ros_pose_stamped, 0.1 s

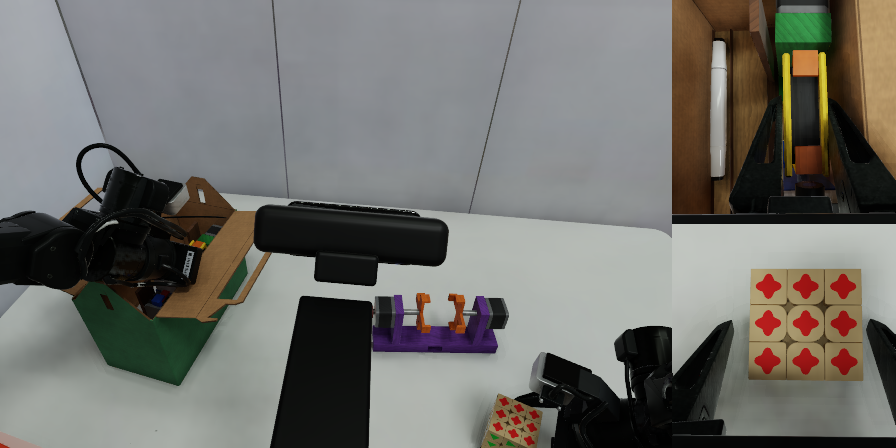R 146 -234 39, 24 66 -71, 94 -35 -1, 81. L 294 247 131, 70 -10 -70, -15 -99 -2, 24. Camera -154 -37 593, 77 10 -63, 13 -99 0
right_pose: {position: {x: 0.1455, y: -0.2338, z: 0.0392}, orientation: {x: -0.760, y: -0.527, z: -0.310, w: 0.220}}
right_gripper: {position: 0.0815}
left_pose: {position: {x: 0.2943, y: 0.2469, z: 0.1309}, orientation: {x: 0.920, y: -0.074, z: 0.384, w: 0.022}}
left_gripper: {position: 0.0236}

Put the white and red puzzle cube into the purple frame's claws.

right_pose: {position: {x: 0.1464, y: -0.2330, z: 0.0392}, orientation: {x: -0.760, y: -0.528, z: -0.310, w: 0.220}}
right_gripper: {position: 0.0400}
left_pose: {position: {x: 0.2920, y: 0.2480, z: 0.1221}, orientation: {x: 0.925, y: -0.076, z: 0.372, w: 0.019}}
left_gripper: {position: 0.0000}
